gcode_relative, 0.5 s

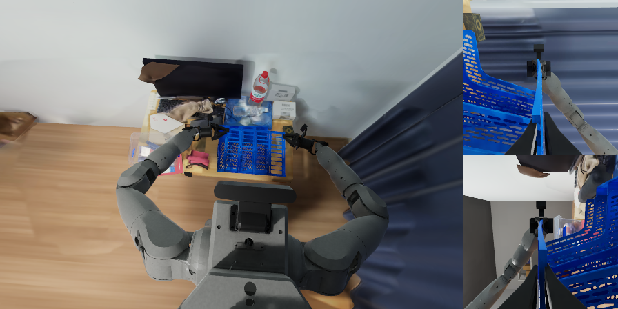R 604 -210 268, 26 97 1, 0 2 -100, 7. L 609 110 274, 17 -98 0, 0 0 100, 7. Camera 50 49 1461, 33 2 -94, 8 -100 1

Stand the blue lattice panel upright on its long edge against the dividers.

T1 G91 G1 X0.7 Y-0.2 Z2.8 A0.0 B0.0 C0.0 S0.0
T2 G91 G1 X2.4 Y1.8 Z2.3 A0.2 B-0.2 C0.4 S0.0
